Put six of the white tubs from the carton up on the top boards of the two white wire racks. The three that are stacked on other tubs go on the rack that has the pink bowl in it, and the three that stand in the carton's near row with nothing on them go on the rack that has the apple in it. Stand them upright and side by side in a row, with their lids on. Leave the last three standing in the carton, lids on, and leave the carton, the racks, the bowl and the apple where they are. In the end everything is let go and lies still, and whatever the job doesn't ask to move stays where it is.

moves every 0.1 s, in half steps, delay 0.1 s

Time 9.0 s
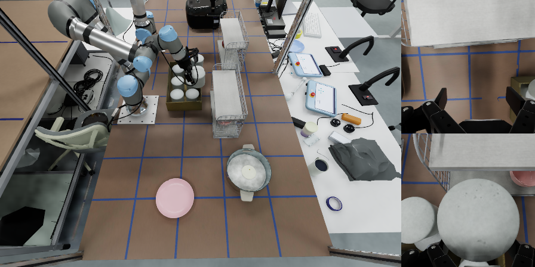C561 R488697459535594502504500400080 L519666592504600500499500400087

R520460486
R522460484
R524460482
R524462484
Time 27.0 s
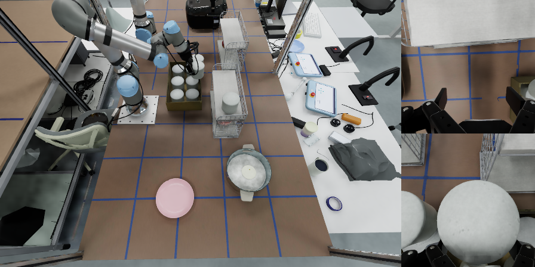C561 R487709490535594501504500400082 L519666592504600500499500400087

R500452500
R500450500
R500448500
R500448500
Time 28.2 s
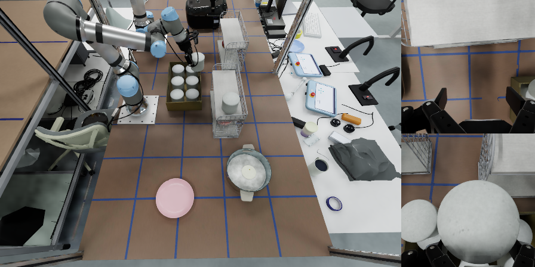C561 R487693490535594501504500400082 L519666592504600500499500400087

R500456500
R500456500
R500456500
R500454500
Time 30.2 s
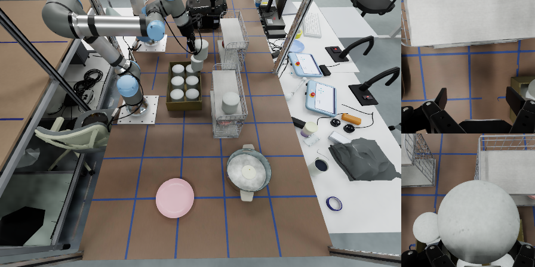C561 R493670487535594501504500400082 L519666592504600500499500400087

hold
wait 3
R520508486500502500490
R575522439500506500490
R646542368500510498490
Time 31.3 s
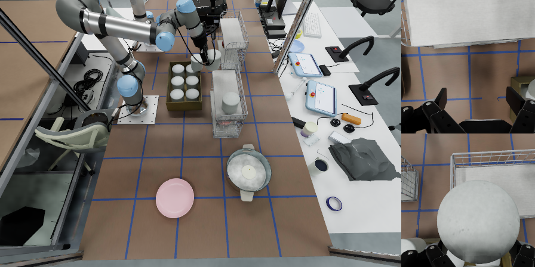C561 R515677466536593499498500400082 L519666592504600500499500400087

R625558283500510496490
R602550315500508496490
R584544329500508496490
R553528385
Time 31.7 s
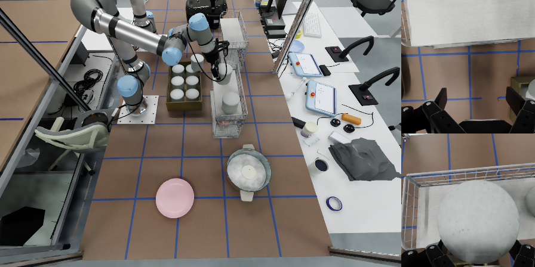C561 R528683444537593498495500400082 L519666592504600500499500400087

R531518428
R518508460
R510504478
R506500488
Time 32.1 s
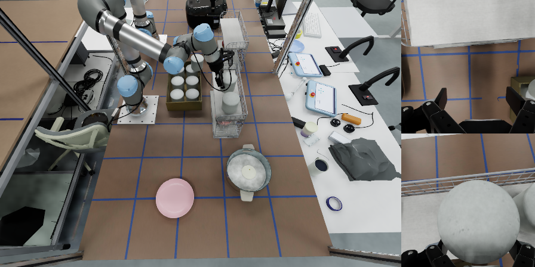C561 R532685436537593497493500400082 L519666592504600500499500400087

R504500494
R502498496
hold
hold
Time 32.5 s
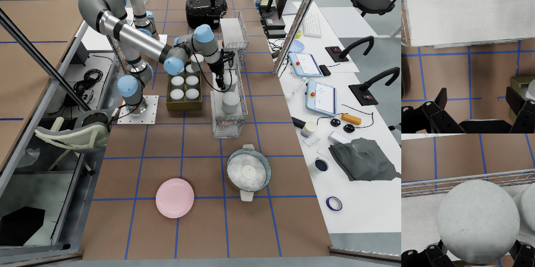C561 R532685435537593497493500400082 L519666592504600500499500400087

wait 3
R498506502
R498512502
R498516502
R498518502
R498520502
R500520502
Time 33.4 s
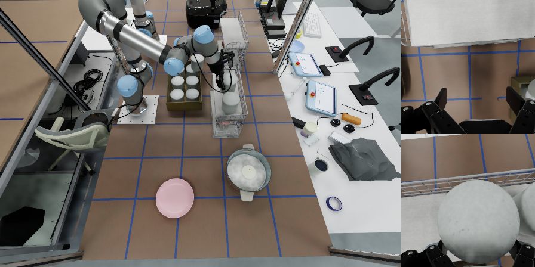C561 R532686435538593497493500400082 L519666592504600500499500400087

R500518502
R500518500
R498516500
R498514500
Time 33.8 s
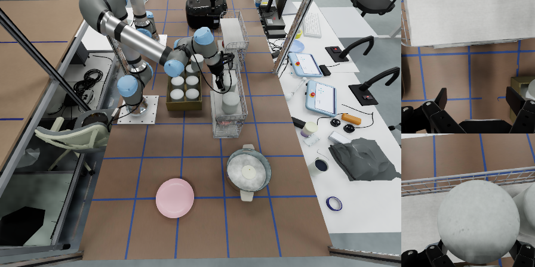C561 R532688435538593497493500400082 L519666592504600500499500400087

R498514500
R498512500
R500512500
R500512500
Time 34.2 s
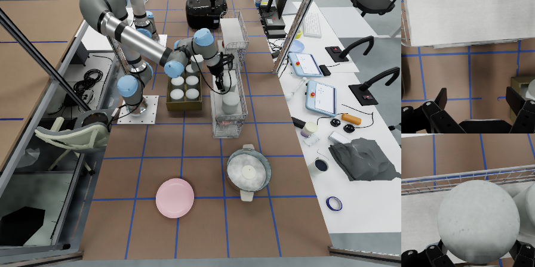C561 R532689435538593497493500400082 L519666592504600500499500400087

R500512500
R498512500
R498512500
R498512500
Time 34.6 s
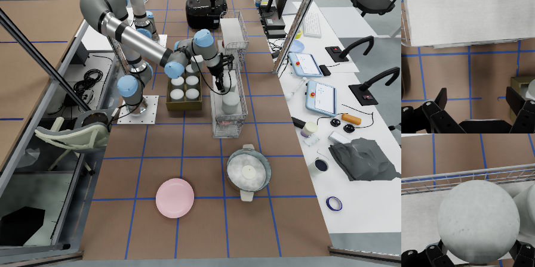C561 R532690435538593497493500400082 L519666592504600500499500400087

R498512500
R498512500
R500510500
R500508500
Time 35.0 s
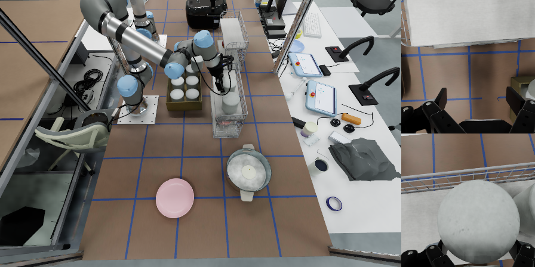C561 R532691435538593497493500400082 L519666592504600500499500400087

R500506500
hold
hold
hold
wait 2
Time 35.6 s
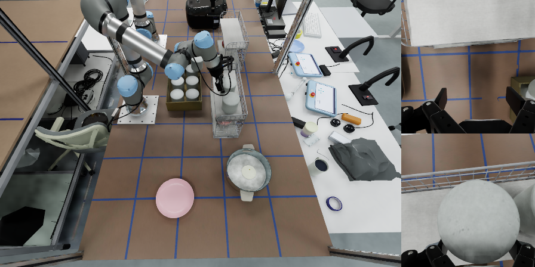C561 R532692435538593497493500400082 L519666592504600500499500400087

R500500500500500500514
R500498500500500500506
R500498500500500500506
R500498500500500500506
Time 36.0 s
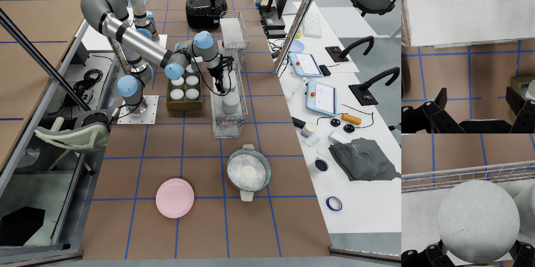C561 R532692435537593497493500400082 L519666592504600500499500400087

R500498500500500500506
hold
hold
hold
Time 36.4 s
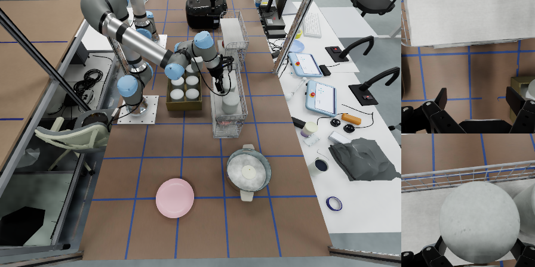C561 R532692435538593497493500400087 L519666592504600500499500400087

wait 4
R488498502
R478496502
R476486502
R476476500
R482466500
R486460500
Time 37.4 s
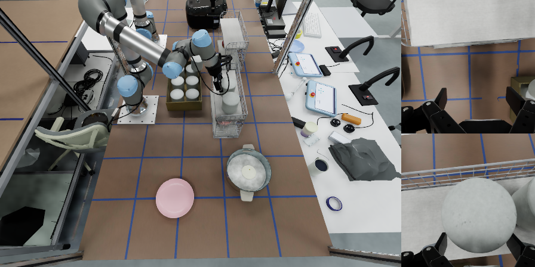C561 R529690435537593497493500400087 L519666592504600500499500400087

R488456500
R490454500
R490452500
R492458500
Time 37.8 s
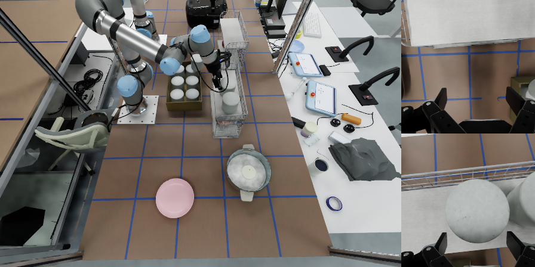C561 R528684435537593497493500400087 L519666592504600500499500400087

R492456500
R490456500
R490454500
R490454502
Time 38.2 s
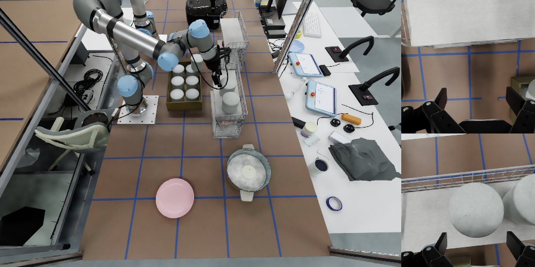C561 R527679435537593497493500400087 L519666592504600500499500400087

R490452502
R490452502
R490452500
R492458500
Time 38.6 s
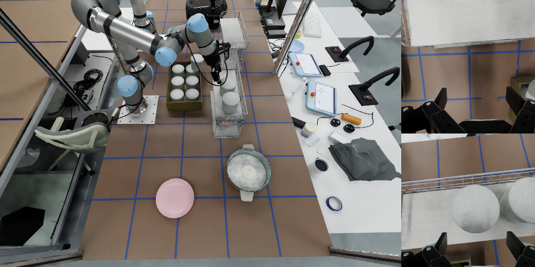C561 R526673435537593497493500400087 L519666592504600500499500400087

R494468500
R496480500
R498490500
R500496500
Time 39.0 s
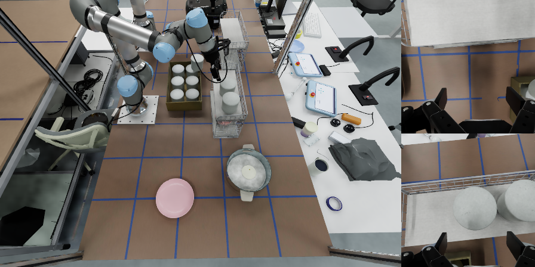C561 R525670435537593497493500400087 L519666592504600500499500400087

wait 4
R500506510
R498518538500498502500
R493536584
R486558638500496504500
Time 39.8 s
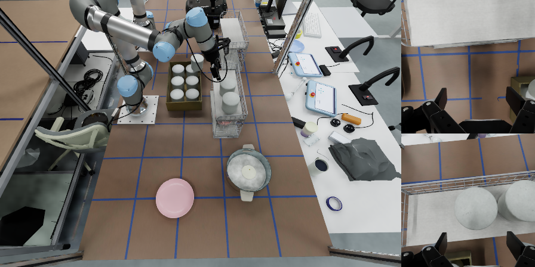C561 R525670438537593498493500400087 L519666592504600500499500400087

R470578690500494506500
R451596733500492506500
R454578693500494504500
R432586711500492504500
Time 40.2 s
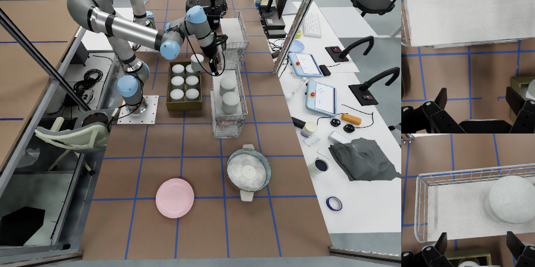C561 R521679460535593499496500400087 L519666592504600500499500400087

R407592725500492502500
R420576681500494502500
R394584697498494500500
R372586700498494498500
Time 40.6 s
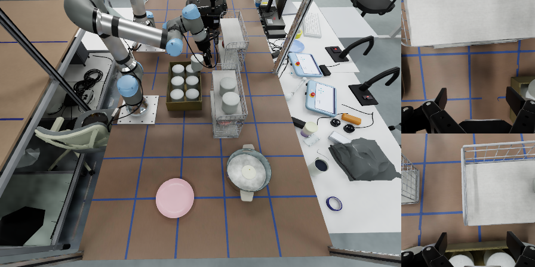C561 R512688484535594500499500400087 L519666592504600500499500400087

R394570657498494498500
R374572661500494496500
R366570652500494496500
R358568644500494496500
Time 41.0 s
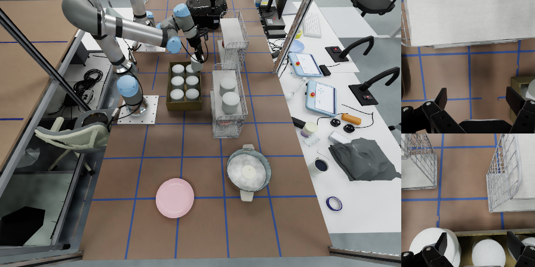C561 R498697505536593500501500400087 L519666592504600500499500400087

R365560624500494496500
R391548593500494496500
R427532559
R456520535
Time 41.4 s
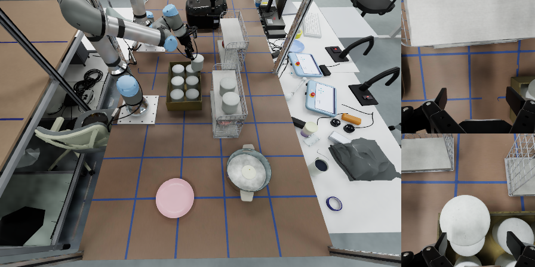C561 R483704519537593501504500400087 L519666592504600500499500400087

R476512516
R488506508
R494504504
R496504502
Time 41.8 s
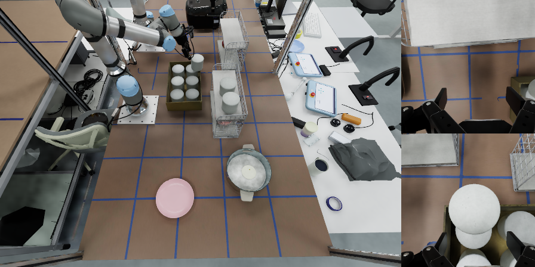C561 R481705521538593501504500400087 L519666592504600500499500400087

hold
hold
hold
hold
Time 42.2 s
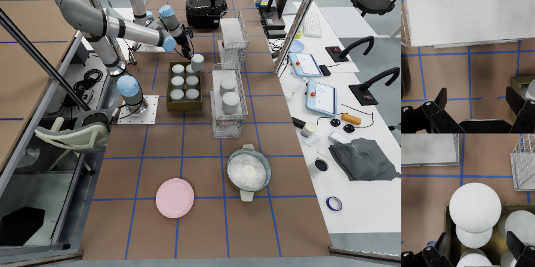C561 R480705521538593501504500400087 L519666592504600500499500400087

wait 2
R506510500500500502500
R512520500
R516530500500500504500
R518534500500500506500
R516536500
R514534500
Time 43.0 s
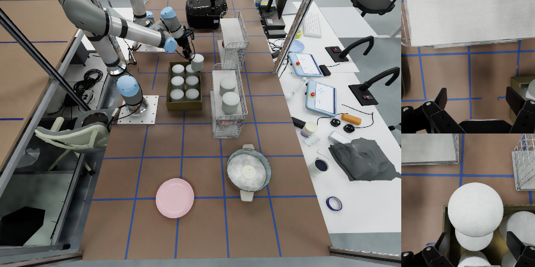C561 R482709521536593501504500400087 L519666592504600500499500400087

R514532502
R512530502
R510526502
R510524500
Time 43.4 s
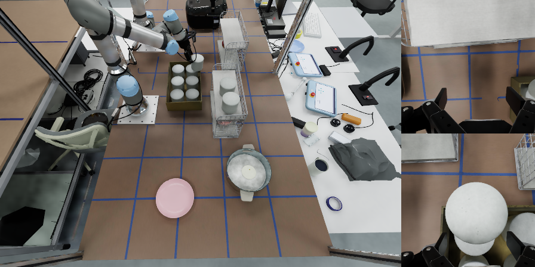C561 R484713522535594501504500400087 L519666592504600500499500400087

R508522500
R508520500
R508518500
R506516500
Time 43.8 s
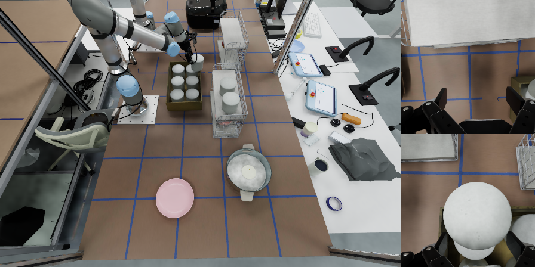C561 R485715522535594501504500400087 L519666592504600500499500400087

R506514500
R506514500
R506512500
R504512500
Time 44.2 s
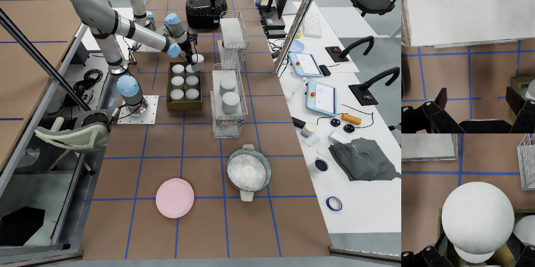C561 R485717522535594501504500400087 L519666592504600500499500400087

R504510500
R504510500
R504508500
R504508500
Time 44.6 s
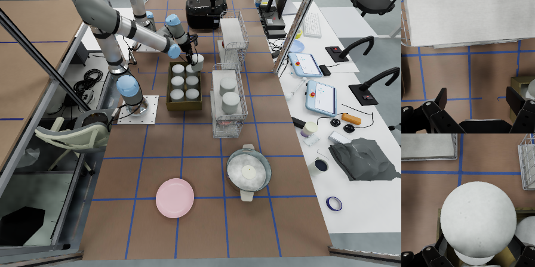C561 R486718522535594501504500400087 L519666592504600500499500400087

R504508500
R504508500
R502508500
R502508500
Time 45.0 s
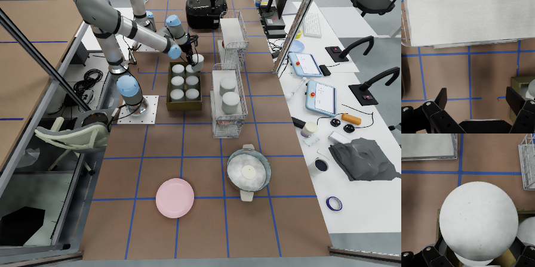C561 R486719522535594501504500400087 L519666592504600500499500400087

R502508500
R504508500
R504506500
R502504500
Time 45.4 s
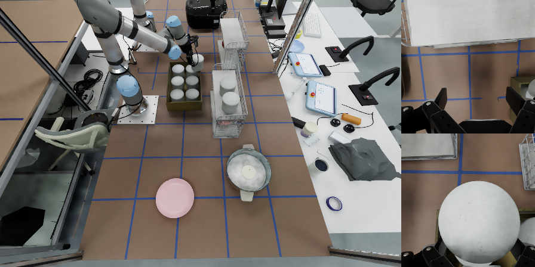C561 R486720522535594501504500400087 L519666592504600500499500400087

hold
hold
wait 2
R500500500500500500460
R500500500500500500460
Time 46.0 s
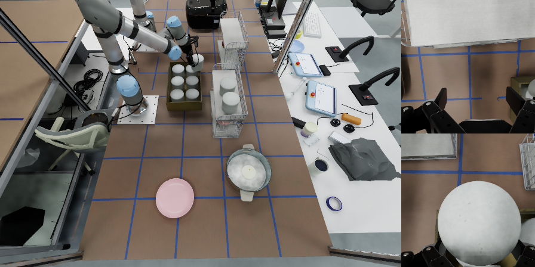C561 R487720522535594501504500400087 L519666592504600500499500400087

R500500500500500500460
hold
R500500500500500500460
R500500500500500500460
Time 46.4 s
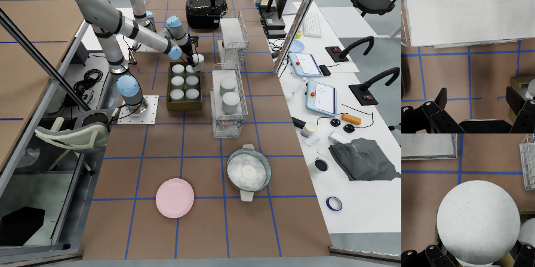C561 R487720522535594501504500400083 L519666592504600500499500400087

R500500500500500500460
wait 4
R500488500
R500476500
R500464500
R502454500
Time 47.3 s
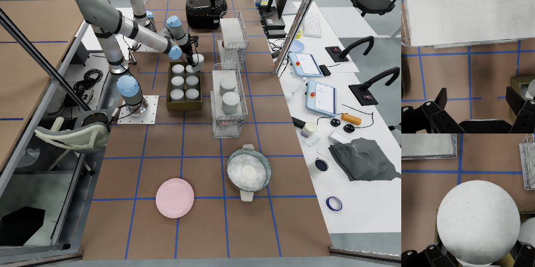C561 R486719522535594501504500400083 L519666592504600500499500400087

R502448500
R502448500
R502446500
R500454500
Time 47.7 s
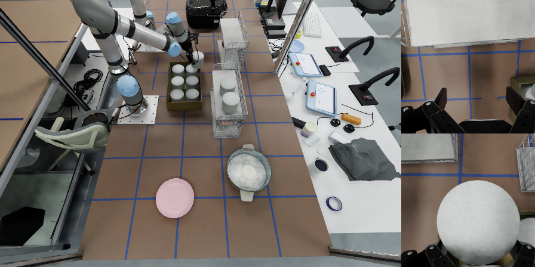C561 R487714522535594501504500400083 L519666592504600500499500400087

R500452500
R500452500
R500450502
R500448502
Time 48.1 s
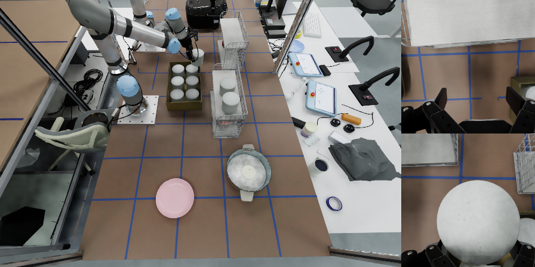C561 R486709521535594501504500400083 L519666592504600500499500400087

R502448502
R500446502
R500446500
R500452500
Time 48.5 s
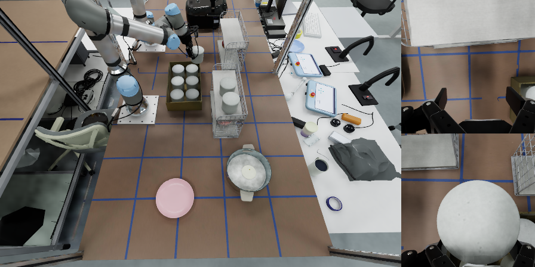C561 R487703522535594501504500400083 L519666592504600500499500400087

R500452500
R500452500
R500450500
R500448500
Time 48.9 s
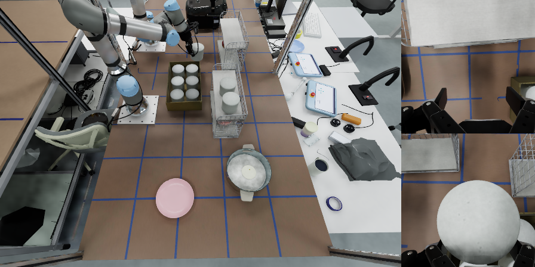C561 R487697522535594501504500400083 L519666592504600500499500400087

R500448500
R500446502
R500446502
R500454500
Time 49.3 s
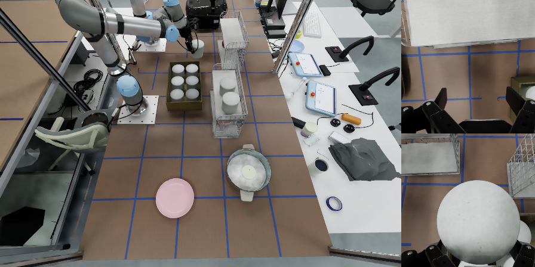C561 R487692522535594501504500400083 L519666592504600500499500400087

R506456496
R512458492
R520458486
R524458484500502500490
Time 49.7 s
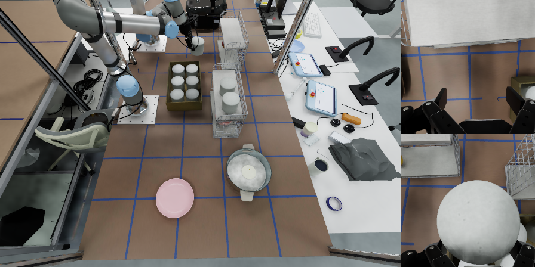C561 R487687521535594501504500400083 L519666592504600500499500400087

R526458482
R526458482
R524460482
R518470486
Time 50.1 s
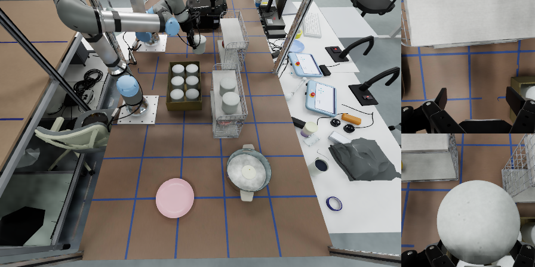C561 R490682519535594501504499400083 L519666592504600500499500400087

R512478492
R506486496
R502490498
R502494498
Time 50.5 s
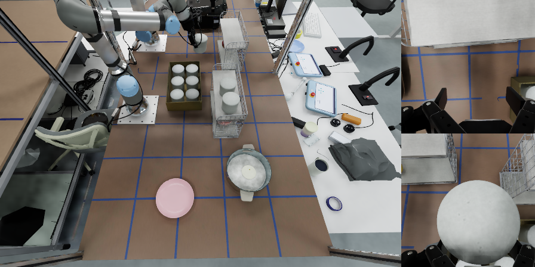C561 R492680518534594501504499400082 L519666592504600500499500400087

R500494500
R500496500
hold
hold
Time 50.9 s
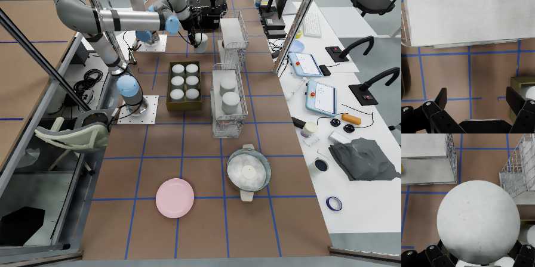C561 R492680518535594501504500400082 L519666592504600500499500400087

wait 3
R514498488502502500490
R550492457502504500490
R599482409502506500490
R648472350500510498490
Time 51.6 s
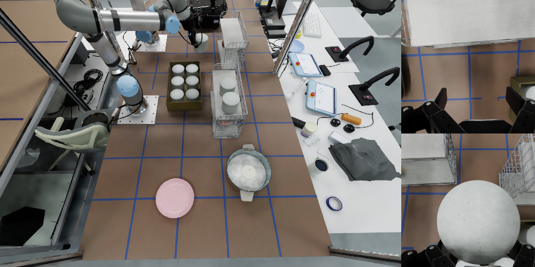C561 R495679515535594501503500400082 L519666592504600500499500400087

R684464292500512498490
R652470322500510498490
R652466290500512498490
R639466276500510496490
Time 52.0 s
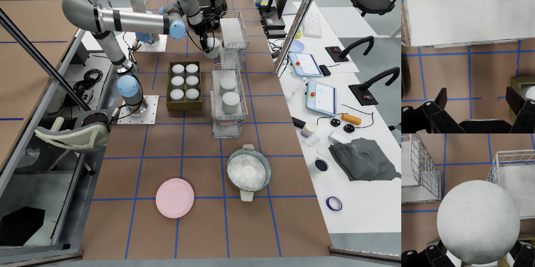C561 R514675494536593500498500400082 L519666592504600500499500400087

R606474319500508496490
R594474319500508496490
R568480355498506498490
R547486395
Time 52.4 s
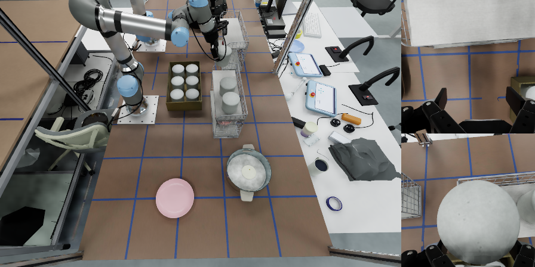C561 R528671471537593498494500400082 L519666592504600500499500400087

R529492434
R516498464
R508500482
R504502490
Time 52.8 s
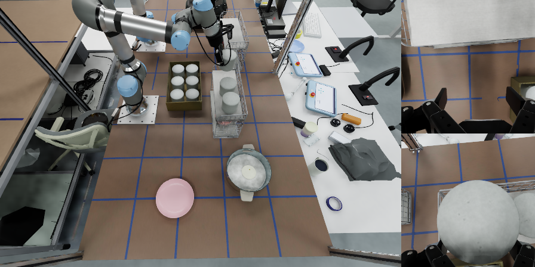C561 R531670463537593497493500400082 L519666592504600500499500400087

R502504494
R502504498
hold
hold
